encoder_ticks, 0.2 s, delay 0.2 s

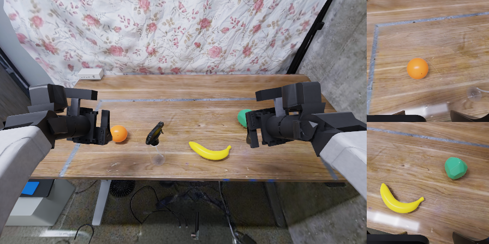R joints 5 79 73 -40 -4 -6, 356 -212 190, 68 13 -72, 20 -98 2, 73. L joints 13 84 75 -38 16 16, 374 302 182, 70 -11 -71, -15 -99 1, 72. Camera 19 23 632, 68 1 -73, 0 -100 -1
2102,2952,2882,1590,2002,1984,73,2197,3004,2899,1615,2225,2225,72

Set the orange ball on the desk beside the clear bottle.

2161,3056,2923,1565,1953,1889,73,2281,3174,3016,1562,2405,2464,72
